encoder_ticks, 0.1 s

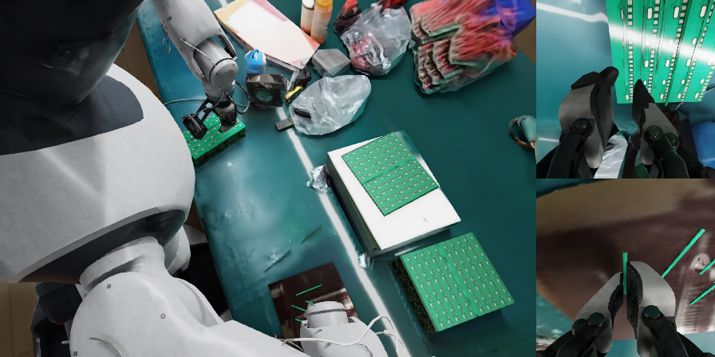R joints 22 -39 -81 -111 -115 -24 4, 226 -352 22, 0 0 -100, 35 94 0, 2. L joints -25 -44 60 -115 119 -39 10, 293 268 118, 1 0 -100, -16 99 0, 10. Camera 105 -336 968, 22 40 -89, 88 -48 0
2304,1607,1123,787,743,1774,2092,2,1761,1543,2736,735,3397,1610,2162,10

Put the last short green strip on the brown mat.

2292,1605,1126,797,739,1781,2093,0,1761,1543,2736,735,3397,1610,2162,11
